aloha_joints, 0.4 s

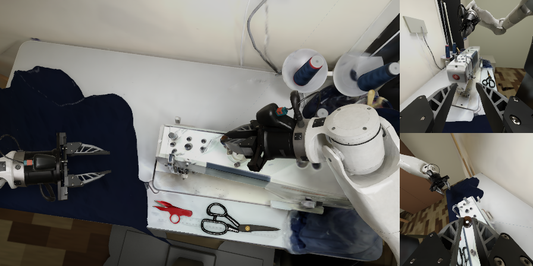R joints -49 -28 56 -117 66 59 41, 350 -61 318, 5 81 -58, 89 -30 -34, 18. L joints 85 18 -41 -113 -68 -41 -45, 281 213 239, 25 -92 -29, -97 -24 -7, 39. Camera 164 -26 985, 28 4 -96, 14 -99 0
[1.485, 0.310, -0.712, -1.971, -1.192, -0.715, -0.787, 0.47, -0.848, -0.495, 0.974, -2.044, 1.155, 1.034, 0.716, 0.22]

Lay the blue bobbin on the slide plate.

[1.442, -0.038, -0.741, -1.882, -1.331, -0.898, -0.815, 0.49, -0.951, -0.632, 0.925, -1.913, 1.980, 0.932, 0.216, 0.07]
